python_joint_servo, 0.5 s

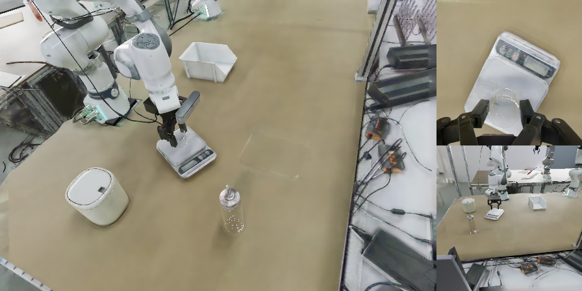R joints -7 1 -7 -150 0 151 -13, 421 -105 77, 0 1 -100, 0 -100 -1, 50. Camera 872 -591 731, -35 57 -75, 91 40 -11
arm.servo_j([-0.131, 0.010, -0.118, -2.623, -0.003, 2.636, -0.230])
arm.gripper.move(0.050)

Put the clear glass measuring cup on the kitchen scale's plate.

arm.servo_j([-0.130, 0.020, -0.118, -2.622, 0.001, 2.649, -0.233])
arm.gripper.move(0.064)
